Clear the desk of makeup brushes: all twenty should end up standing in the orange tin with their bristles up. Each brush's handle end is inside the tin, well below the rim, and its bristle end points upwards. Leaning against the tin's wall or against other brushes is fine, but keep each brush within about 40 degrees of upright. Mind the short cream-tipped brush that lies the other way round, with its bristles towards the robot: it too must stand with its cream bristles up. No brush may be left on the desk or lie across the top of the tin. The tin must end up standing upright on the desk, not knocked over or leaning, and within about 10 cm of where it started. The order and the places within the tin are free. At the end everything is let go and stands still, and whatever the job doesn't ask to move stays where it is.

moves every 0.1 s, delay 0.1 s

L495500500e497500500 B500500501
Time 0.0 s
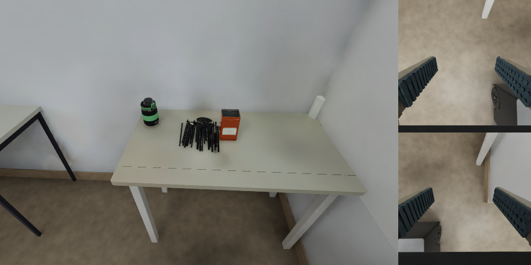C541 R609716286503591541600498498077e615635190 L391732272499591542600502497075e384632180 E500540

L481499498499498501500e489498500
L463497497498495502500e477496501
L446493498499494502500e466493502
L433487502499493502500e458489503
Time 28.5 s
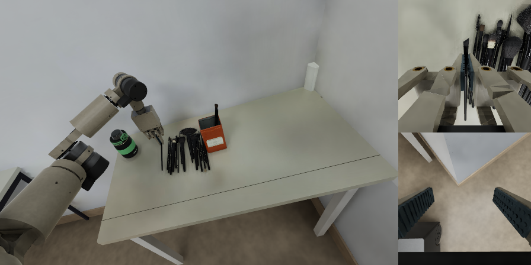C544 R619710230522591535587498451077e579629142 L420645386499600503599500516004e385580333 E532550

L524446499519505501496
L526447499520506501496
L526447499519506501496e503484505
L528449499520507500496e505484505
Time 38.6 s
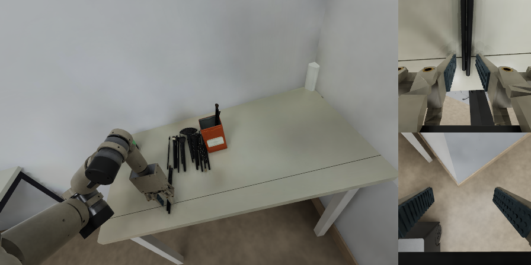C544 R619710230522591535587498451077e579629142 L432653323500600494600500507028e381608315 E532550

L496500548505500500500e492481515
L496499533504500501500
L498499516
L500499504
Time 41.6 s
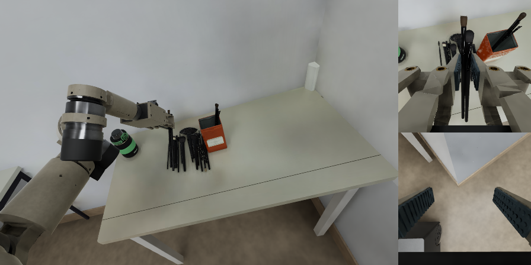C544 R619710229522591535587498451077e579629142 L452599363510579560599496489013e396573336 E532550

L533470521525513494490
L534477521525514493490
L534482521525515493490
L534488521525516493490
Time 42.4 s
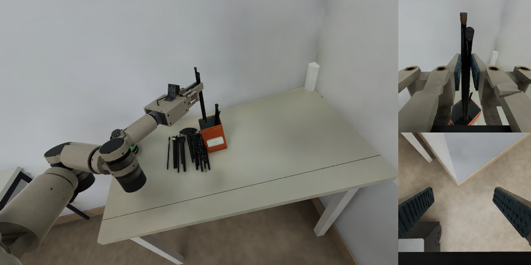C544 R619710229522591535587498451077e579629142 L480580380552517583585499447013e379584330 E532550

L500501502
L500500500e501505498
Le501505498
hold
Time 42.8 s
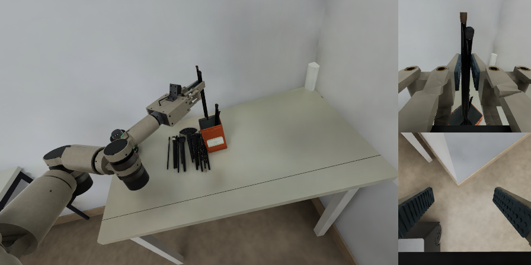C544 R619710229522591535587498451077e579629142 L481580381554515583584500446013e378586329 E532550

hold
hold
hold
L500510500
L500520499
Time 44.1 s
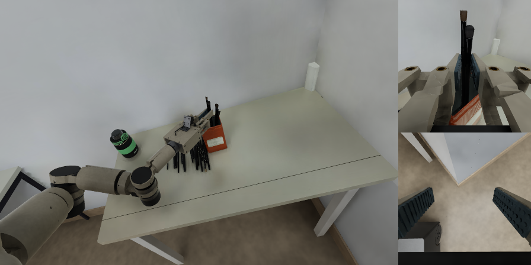C544 R619710229522591535587498451077e579629142 L482610380554517583584500446013e375598321 E532550

L503517504497500502490
L503516504497500502490
L502508503498500501520
L500502501499500501520
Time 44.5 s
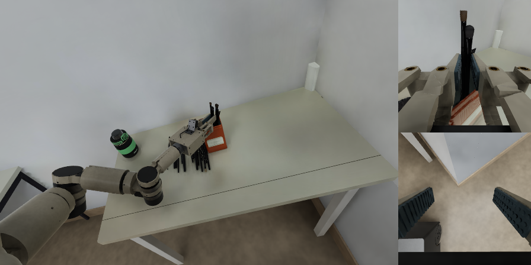C544 R619710229522591535587498451077e579629142 L483618382553522582584500446014e376599321 E532550

L500500500500500500516
hold
hold
hold
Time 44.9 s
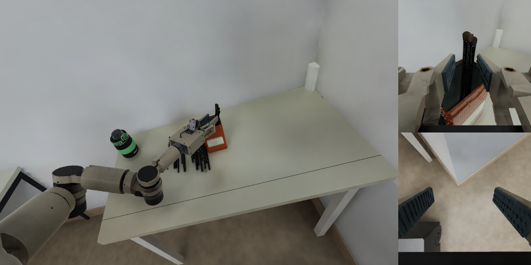C544 R619710229522591535587498451077e579629142 L483618382553522582584500445031e376598321 E532550

hold
L495496492
L489491484
L477492474497497501540
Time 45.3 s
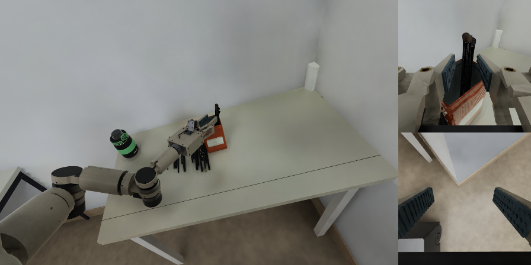C544 R619710229522591535587498451077e579629142 L482617380553522582584500446031e375599321 E532550

L467493466493493502540
L463509475485488503532
L462524487480484504514
L463526490479483504500
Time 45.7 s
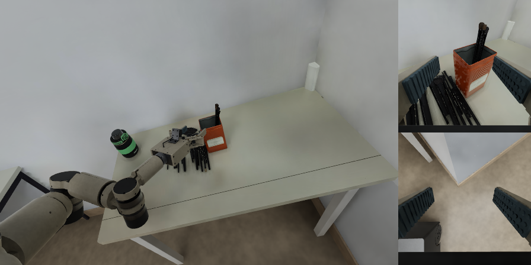C544 R619710229522591535587498451077e579629142 L468617370542534584590497456071e373601318 E532550

L464525490479483504500e520513495
L464524490479483504500e520513494
L462527490478482504500
L463525491479482504500
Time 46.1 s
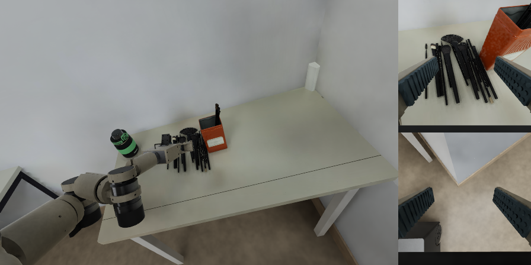C544 R619710229522591535587498451077e579629142 L449630365513567573599494487074e382605317 E532550

L464524491480483504500
L474517494486487503500
L484510497491492502500
L492505498495496501500
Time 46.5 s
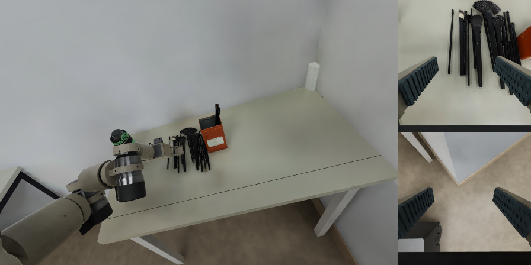C544 R619710229522591535587498451077e579629142 L436639362495583555599499510074e385606317 E532550

Le503504497
Le502504496
hold
hold
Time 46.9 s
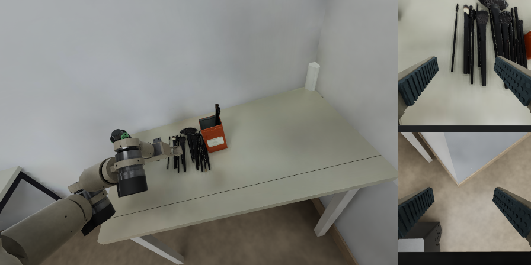C544 R619710229522591535587498451077e579629142 L434640361493585552599500513074e386607317 E532550

hold
L497503511495501499460
L493506521490501498460
L487509537482501498460
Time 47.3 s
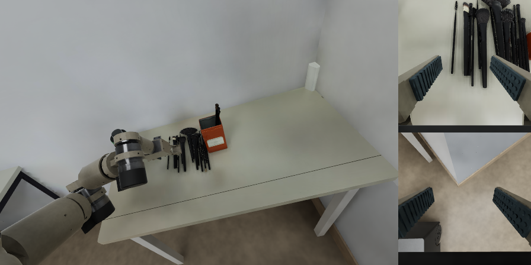C544 R619710230522591535587498451077e579629142 L434641364494588547599500511056e386604319 E532550

L483513549475502498469
L481511554474501497483
L485510548477501497493
L490505530486500498500
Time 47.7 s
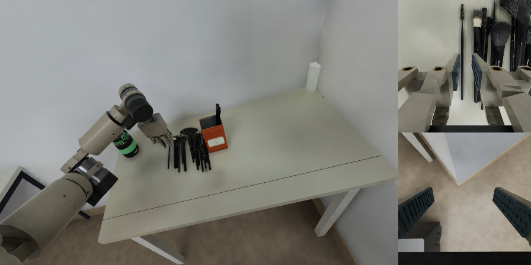C545 R619709229522591535587498452077e579628141 L425647382498599513600501508016e387591326 E532550

L495507517493500499500
L496515513494501499500
L498509507496500500500
hold
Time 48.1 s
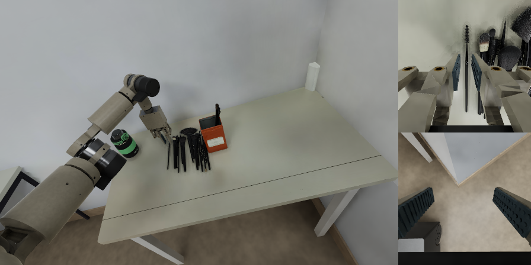C544 R619710229522591535587498451077e579629142 L424652392500600501600500507016e398581334 E532550

hold
hold
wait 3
L500504499
L500508499
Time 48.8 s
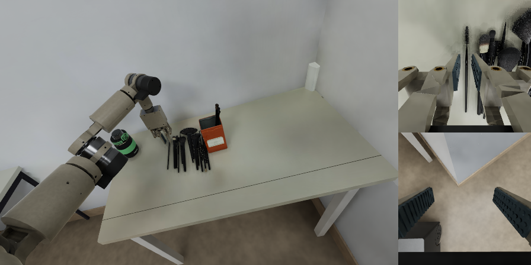C544 R619710229522591535587498451077e579629142 L424652392500600500600500507016e400580334 E532550

L500507500
L500505500
L500505500
L500505500
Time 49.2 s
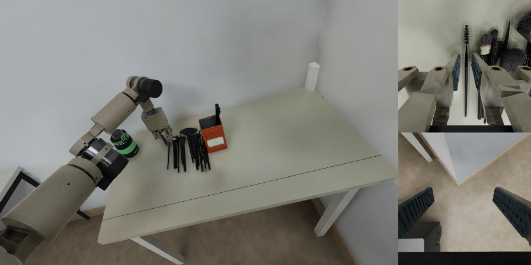C544 R619710229522591535587498451077e579629142 L424655392500600500600500507016e400581333 E532550

L500502499500501500484
L500500499500501500484
L500500500500500500493
L500501500
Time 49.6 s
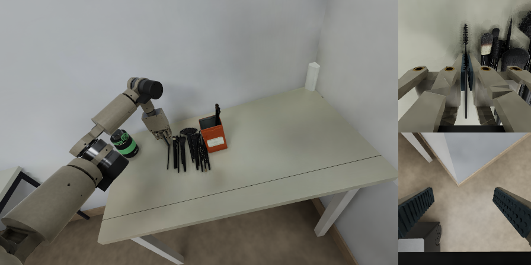C544 R619710229522591535587498451077e579629142 L424655392500600500600500506003e400582333 E532550

L500487499
L500473498
L508455497508501499497
L516441496514503499497
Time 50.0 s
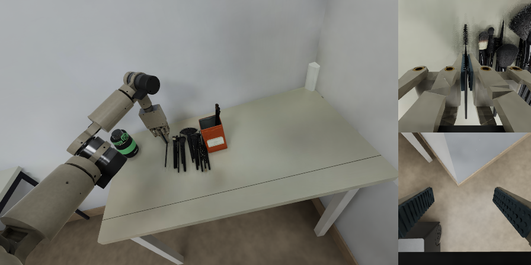C544 R619710229522591535587498451077e579629142 L425647391500600502600500506003e398580334 E532550

L520441496518504500497
L524442496521504500497
L525444494522505499497e493494502
L526444494522506499497e497490503
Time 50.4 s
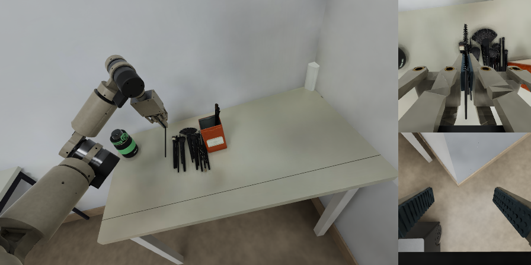C544 R619710229522591535587498451077e579629142 L434621389501595530600498501003e392581334 E532550

L528447494523507498497
L533450494525509497497
L536458492526512495497
L540464491527514494497
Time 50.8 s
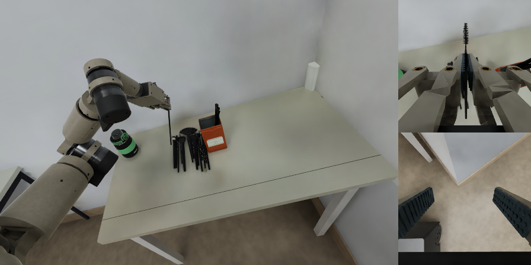C544 R619710229522591535587498451077e579629142 L447599386511578562599496487003e391580334 E532550

L541472490528515493497
L543478489529516492497
L542484489528517492497
L543488488528518492497
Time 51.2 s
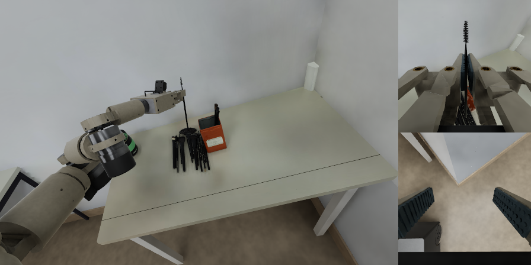C544 R619710229522591535587498451077e579629142 L467585383536541584592496462004e386588330 E532550

L532493491521513494497
L520498494514509497497
L509499497507504498497
L500502500
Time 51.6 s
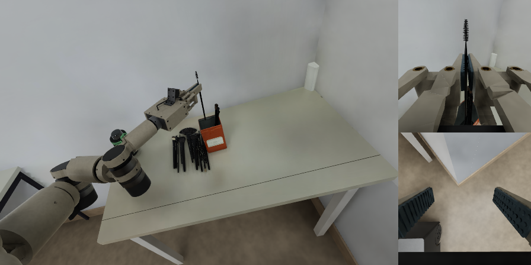C544 R619710229522591535587498451077e579629142 L479581379554513583584502446004e378595324 E532550

hold
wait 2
L500514500
L500527500
L500540500
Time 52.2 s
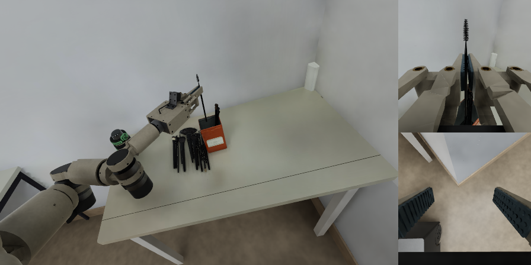C544 R619710229522591535587498451077e579629142 L479585379554512583584501446004e376597322 E532550

L500547500
L499548500499500502497
L500547501
L502536503497500502497
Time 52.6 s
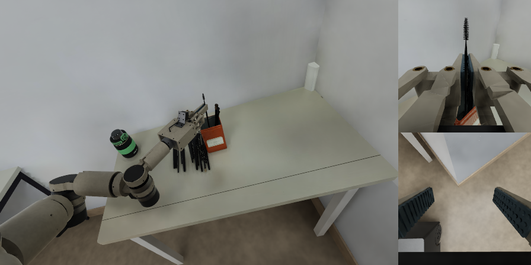C544 R619710229522591535587498451077e579629142 L479604379554513583584502446004e373603316 E532550

L503527503496500503497
L504520504497500503497
L504518505497500503497
L502509503499500502520
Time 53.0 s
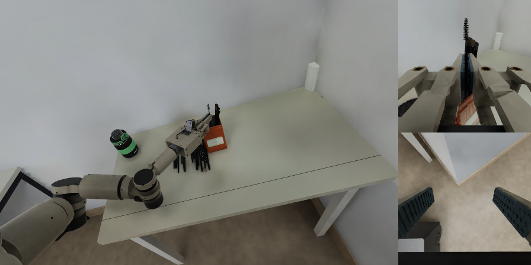C544 R619710229522591535587498451077e579629142 L481616381553519583584503446004e374604315 E532550

L500502500500500500520
L500500500500500500515
hold
hold
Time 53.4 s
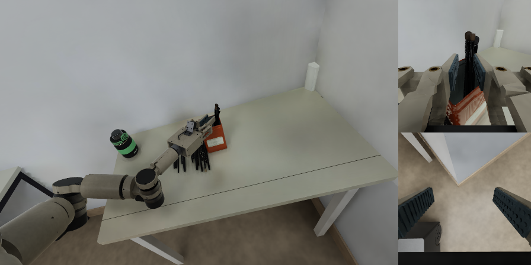C544 R619710229522591535587498451077e579629142 L481618381553520582584503445022e374605315 E532550

hold
L494495490
L488490480
L475496473493494501540
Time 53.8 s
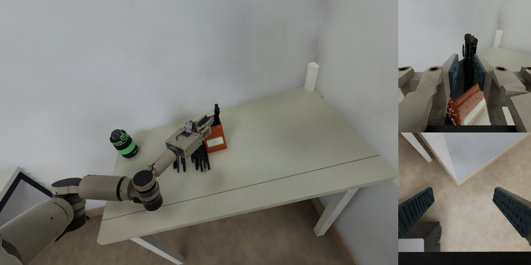C544 R619710229522591535587498451077e579629142 L479616378553520582584503446022e374605315 E532550

L464502468486489502540
L464516477480484503540
L465529489475480505523
L467530491474480504511
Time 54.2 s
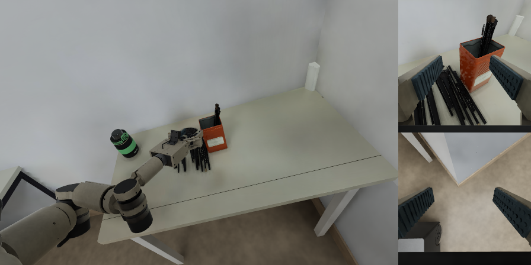C544 R619710230522591535587498451077e579629142 L463621369533543584594497465068e377608312 E532550

L467529491475479504500
L467530492474479504500
L468529492474479504500
L475521494481484503500e521501501
